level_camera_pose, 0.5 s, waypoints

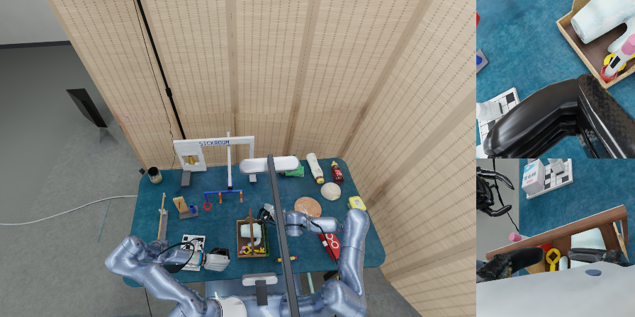R 66 1070 441, -77 59 -25, 7 46 88, 25, tips -6 96 115, -22 115 143, -25 79 89, -39 79 74, -58 82 68. L -112 1115 313, 6 78 63, 85 29 -44, 36, tips 4 93 124, 24 123 145, 24 77 86, 39 75 74, 56 75 66. Camera 1249, -2 79 62, 100 3 0
R517767360423559475507546588025t500500500i500500500m500500500r500500500l500500500 L472779328506578563585529456036t500500500i500500500m500500500r500500500l500500500

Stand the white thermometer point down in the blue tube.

R517767360431568477498530595032 L487776327522575563581521446033
